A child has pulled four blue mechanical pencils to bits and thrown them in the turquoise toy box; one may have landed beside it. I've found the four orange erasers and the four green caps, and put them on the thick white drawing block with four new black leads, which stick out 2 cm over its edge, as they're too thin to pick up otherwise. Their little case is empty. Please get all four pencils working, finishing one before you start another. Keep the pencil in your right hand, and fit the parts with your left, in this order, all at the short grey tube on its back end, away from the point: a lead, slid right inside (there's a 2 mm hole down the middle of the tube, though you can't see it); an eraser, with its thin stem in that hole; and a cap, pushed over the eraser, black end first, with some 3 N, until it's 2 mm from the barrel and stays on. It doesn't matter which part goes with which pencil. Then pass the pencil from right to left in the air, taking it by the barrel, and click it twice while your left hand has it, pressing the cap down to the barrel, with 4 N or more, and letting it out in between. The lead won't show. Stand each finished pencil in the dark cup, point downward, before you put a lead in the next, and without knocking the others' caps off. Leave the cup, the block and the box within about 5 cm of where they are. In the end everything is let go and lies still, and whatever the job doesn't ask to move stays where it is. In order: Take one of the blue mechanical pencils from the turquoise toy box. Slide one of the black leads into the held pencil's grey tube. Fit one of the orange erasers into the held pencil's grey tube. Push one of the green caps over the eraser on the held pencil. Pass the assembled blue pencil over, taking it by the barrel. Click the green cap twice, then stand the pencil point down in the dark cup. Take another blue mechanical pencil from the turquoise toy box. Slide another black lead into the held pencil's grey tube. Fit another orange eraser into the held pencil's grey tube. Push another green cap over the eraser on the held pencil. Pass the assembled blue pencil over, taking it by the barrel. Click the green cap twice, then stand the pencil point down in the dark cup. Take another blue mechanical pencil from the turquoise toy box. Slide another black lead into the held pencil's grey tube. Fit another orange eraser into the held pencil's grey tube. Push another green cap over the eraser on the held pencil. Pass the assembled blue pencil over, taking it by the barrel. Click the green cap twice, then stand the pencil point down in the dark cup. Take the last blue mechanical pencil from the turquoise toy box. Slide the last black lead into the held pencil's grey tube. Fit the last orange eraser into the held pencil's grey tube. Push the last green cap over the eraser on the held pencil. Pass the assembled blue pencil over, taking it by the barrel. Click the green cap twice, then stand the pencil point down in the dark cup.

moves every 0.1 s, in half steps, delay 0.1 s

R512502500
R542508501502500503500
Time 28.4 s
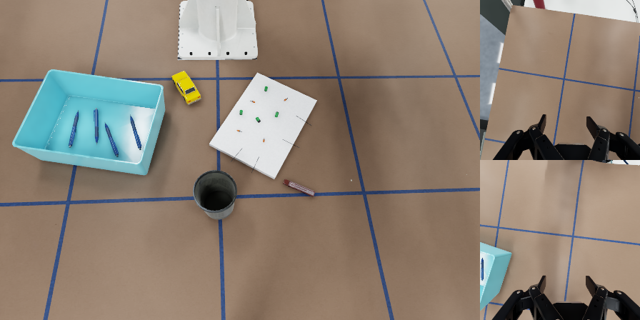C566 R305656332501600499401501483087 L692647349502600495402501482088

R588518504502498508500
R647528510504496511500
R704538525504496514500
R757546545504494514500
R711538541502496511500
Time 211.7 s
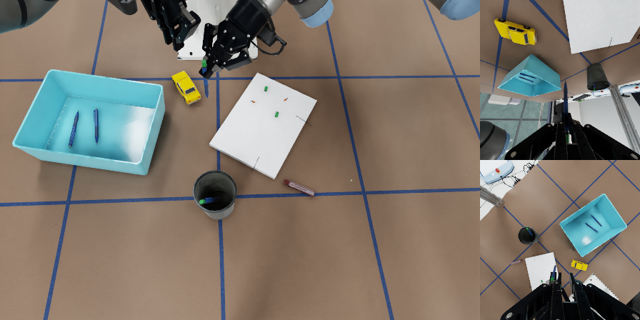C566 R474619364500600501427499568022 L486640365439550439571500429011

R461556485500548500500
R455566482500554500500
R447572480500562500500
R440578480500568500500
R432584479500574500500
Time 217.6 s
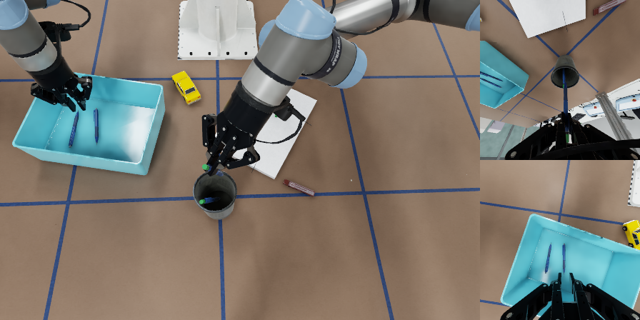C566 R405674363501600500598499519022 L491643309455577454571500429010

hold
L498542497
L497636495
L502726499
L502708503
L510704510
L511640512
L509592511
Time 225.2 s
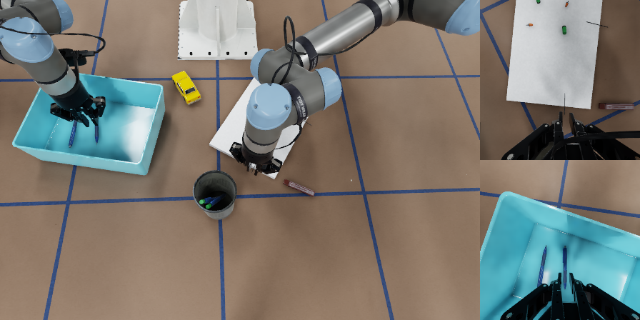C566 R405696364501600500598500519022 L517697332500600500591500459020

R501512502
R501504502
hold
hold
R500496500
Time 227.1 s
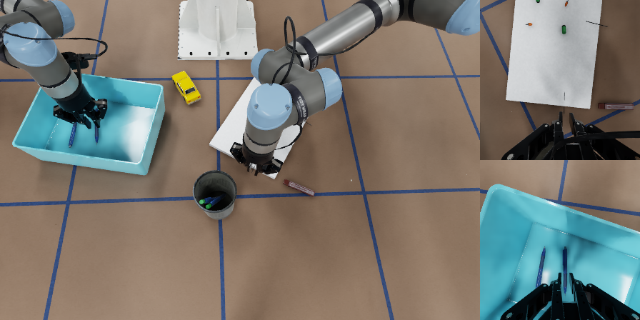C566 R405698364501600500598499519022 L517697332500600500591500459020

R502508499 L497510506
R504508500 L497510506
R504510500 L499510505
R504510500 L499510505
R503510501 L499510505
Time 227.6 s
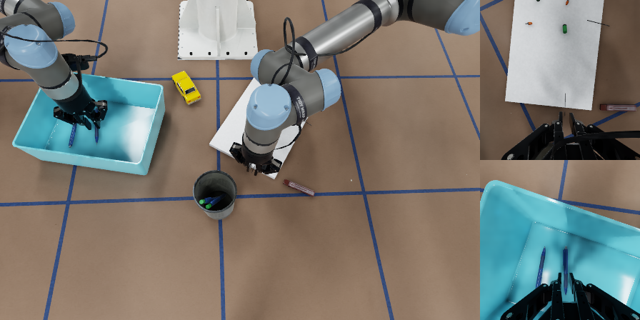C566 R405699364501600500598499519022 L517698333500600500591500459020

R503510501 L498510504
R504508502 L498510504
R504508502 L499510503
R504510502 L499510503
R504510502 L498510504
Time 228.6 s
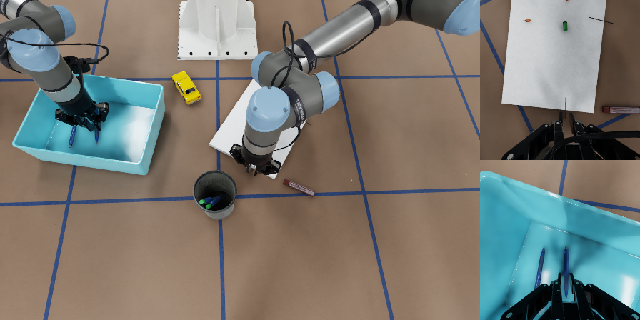C566 R405702364501600500598499519022 L517700333500600500591500459020

R504508502 L497508502
R504506502 L497506502
R504504502 L495504503
R503502501 L495502503
L495500503
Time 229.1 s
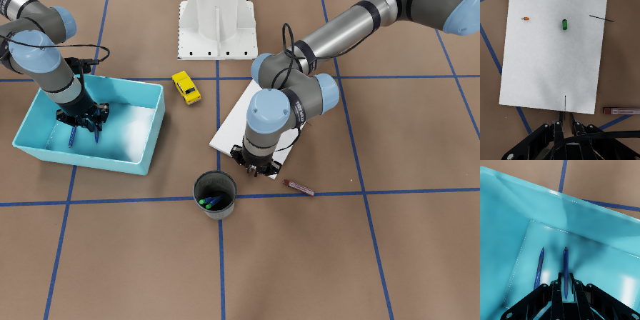C566 R405703364501600500598499519022 L517702333500600500591500459020

L497500502
hold
hold
hold
R500500500500500500478 L500500500500500500480
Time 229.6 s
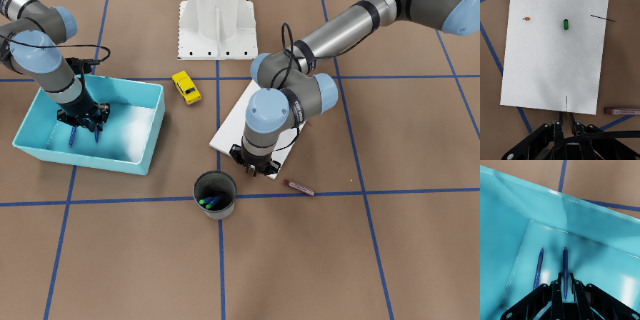C566 R406703364501600500598499519022 L517702333500600500591500459020

R500500500500500500478 L500500500500500500480
R500500500500500500478 L500500500500500500480
L500500500
R500500500500500500490 L500500500500500500495
R500500500500500500491
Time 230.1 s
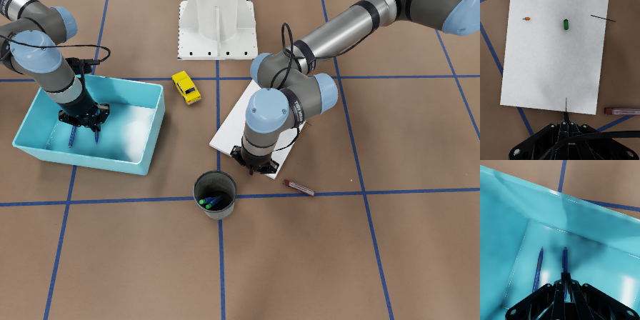C566 R406703364501600500598499519009 L517702333500600500591500459000

R500500500500500500491 L500500500
hold
L500500500
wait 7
R500474500 L497462502495494507500
R500448500 L493424504489490513500
R500422500 L486390508482484524500
R497404499 L484366509474480531500
R497396499 L474350515471478538500
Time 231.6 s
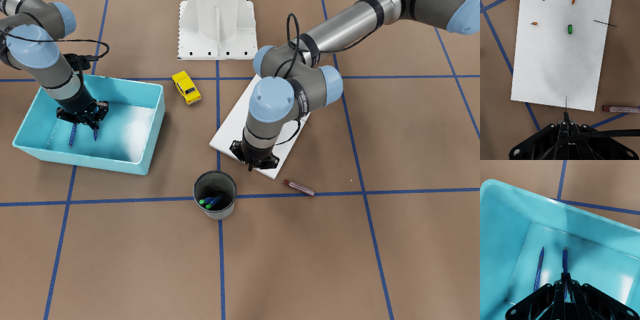C566 R406698364501600500598499519009 L515695334495600496592503462000

R497392499 L468342521469476541500
R497390499 L459336526467474542500
R496388500 L455334531467474542500
R518388503499490498491 L448334537466474545500
R540388505499480494491 L444336539466474545500
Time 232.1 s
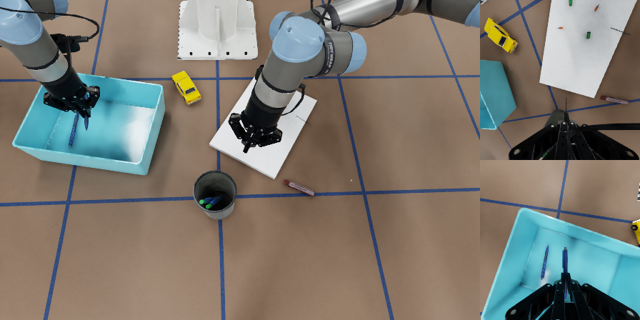C566 R406682364501600500598499520009 L510671337476595478594517472000

R575388510497466490491 L440340540466474545500
R604388511496454486491 L438344541466474545500
R624388514494446485491 L437352539466472545500
R634388515493440483491 L436360537466472545500
R636388516492438482491 L431372536469474541500
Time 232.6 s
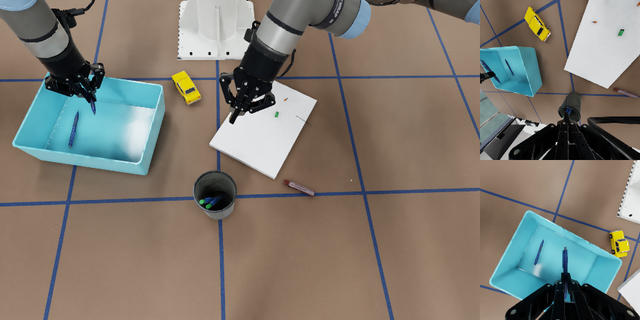C566 R418666365506600499593495537009 L500648343460581457592535480000

R637388517490436483491 L427380533472478539500
R603414514492450486491 L442412524479484528500
R569440511494466490491 L461440516488490519500
R539466507497480495491 L477464509493494511500
R519482505498490497491 L489482504496496505500
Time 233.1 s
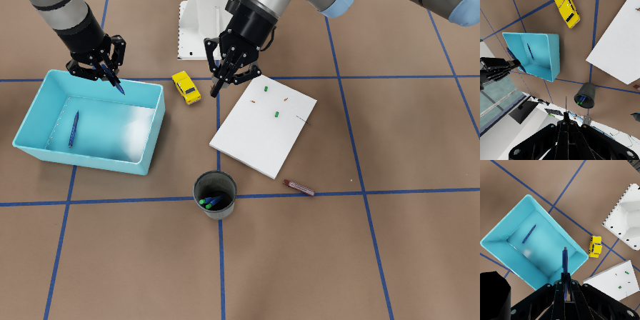C566 R435652367514599497578490561009 L491632347452567443586548484000

R508492502 L495492503
R504496502 L497496502
hold
hold
hold
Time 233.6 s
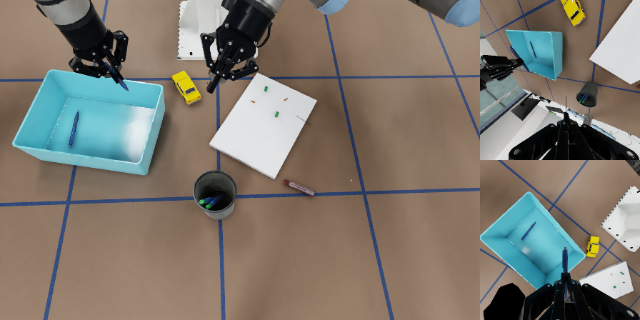C566 R437650368515599497576490564009 L490631347452565441586549484000

R502500499
R503502498500496500491
R507504496497490499491
R515506494495480496491
R521508492493472495491
R529510490489462493491
R535512489485454490491
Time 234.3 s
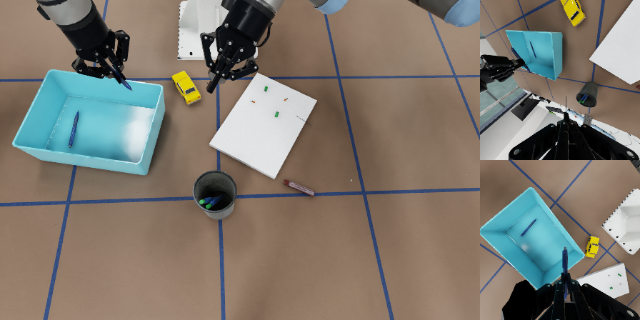C566 R438650367517598497571490570009 L490631348452565442586549484000

R541514488482446489491
R546514487480438489491
R550516487475432489491
R556516488471426487491
R560516488469420486491
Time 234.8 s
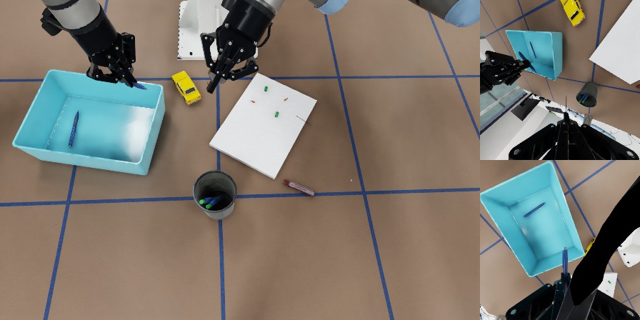C566 R445652366524597494548494588009 L490631347452565442586549484000

R564514491466416485491
R567514491461412485491
R568512493459408485491
R569512495454406485491
R570510497452406484491
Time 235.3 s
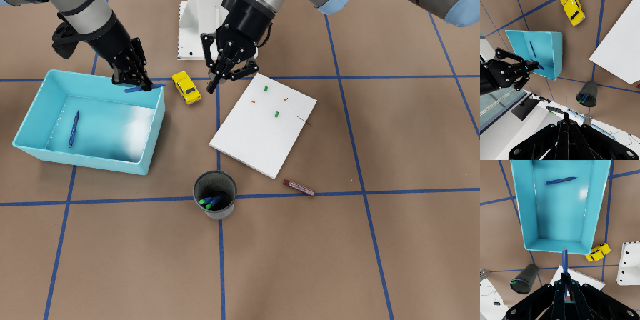C566 R455654364536593490505509599009 L490631347452565442586549484000

R570508497447406484491
R569506499444406484491
R568504502440406484491
R568502505438408485491
R564500507435410484491
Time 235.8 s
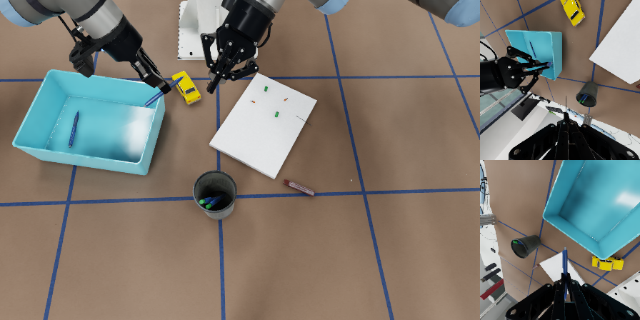C566 R465655364550585486460537584009 L490631347452565441586549484000

R563498509434412485491
R560496512431416485491
R556494514431420485491
R552492514431424485491
R547490517431428485491
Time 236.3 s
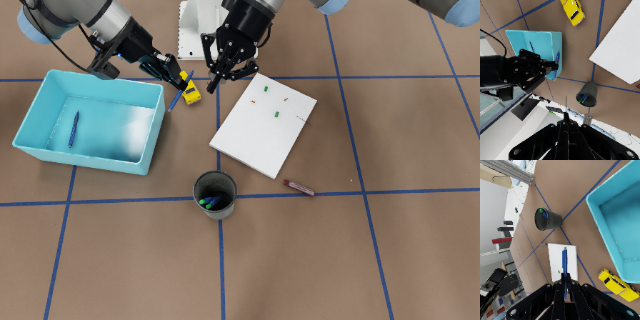C566 R475654366564575484435564541009 L490631347452565441586549484000

R542490517431432485491
R538488517432438486491
R535488517435442487491
R531488517437448488491
R526488517440454488491
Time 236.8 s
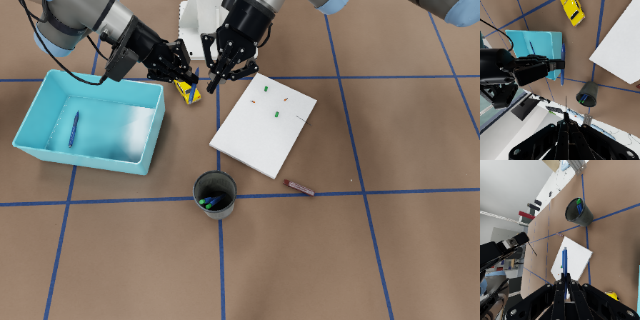C566 R481652369575564484434575492009 L490631347452565441586549484000

R523488516445458488491
R519488517447464489491
R515490514453468490491
R514492513458474492491
R510494510465478492491
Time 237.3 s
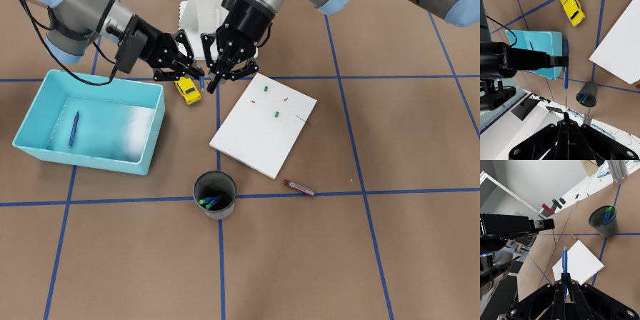C566 R485650372582555484444571457009 L490631347452565441586549484000

R507496508474484494491
R505498504482488497491
R501500502487492498491
R500500500493496500491
hold
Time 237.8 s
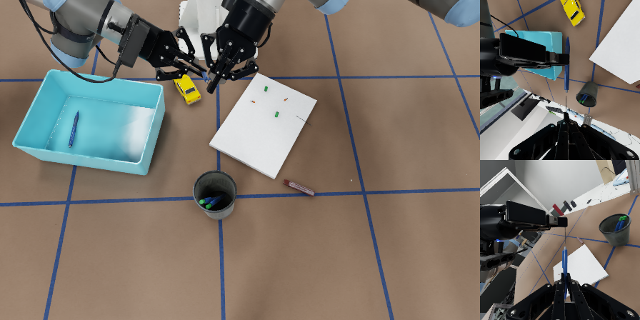C566 R486649373585550484451566444009 L490631347452565442586549484000

hold
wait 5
L501498502
L502498503496498500500
L502496503
L504498502
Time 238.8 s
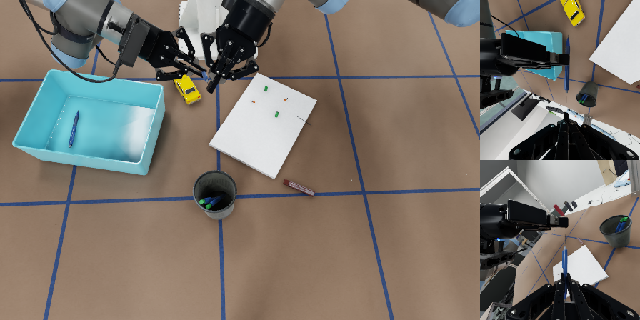C566 R486649373585550484451565442009 L490631348452565441586549484000

hold
hold
hold
hold
hold
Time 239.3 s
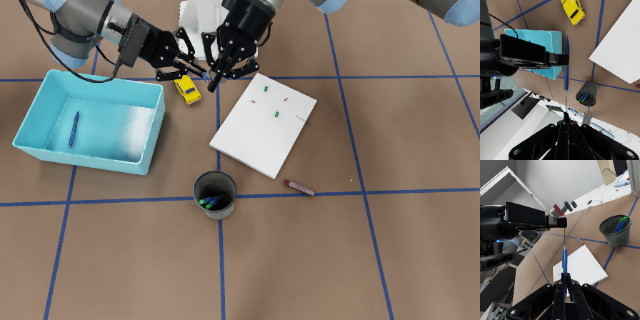C566 R486649373585550484451565443009 L490630348452564440586549484000

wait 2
L497502499503500501500
L496504500504502500500
L496504500
L497504499
L497504499
L498504501
L499504503
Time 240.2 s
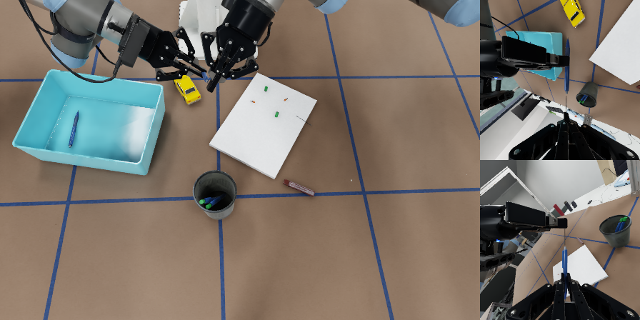C566 R486649373585550484451565443009 L490631348452565441586549484000

L500504504
L499506505
L500506507
L498506508
L500506507
L498506508
L500504507
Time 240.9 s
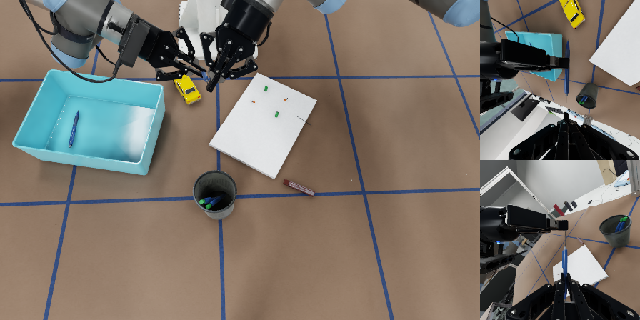C566 R486649373585550484451565443009 L489632349452565442586549484000

L499504505
L500502504
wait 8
L497508511
L490524531
L489530541
